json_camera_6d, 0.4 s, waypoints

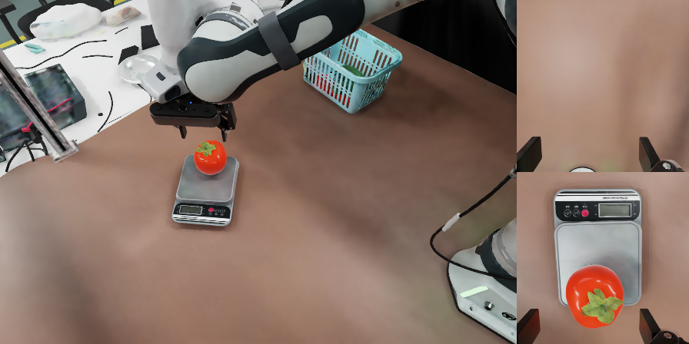R -123 -80 759, 1 56 83, -99 -8 6, 88. L -645 244 161, 9 62 78, 61 -66 45, 88. Camera 739, -1 -59 -81
{"right": {"position": [-0.123, -0.080, 0.759], "rotation": [-0.103, 0.824, -0.557, -0.995, -0.083, 0.062], "gripper": 0.088}, "left": {"position": [-0.645, 0.244, 0.161], "rotation": [-0.791, -0.432, 0.433, 0.605, -0.657, 0.450], "gripper": 0.088}}

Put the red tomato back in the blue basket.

{"right": {"position": [-0.126, -0.047, 0.839], "rotation": [-0.039, 0.806, -0.591, -0.999, -0.025, 0.033], "gripper": 0.088}, "left": {"position": [-0.645, 0.244, 0.161], "rotation": [-0.791, -0.432, 0.433, 0.605, -0.657, 0.450], "gripper": 0.088}}
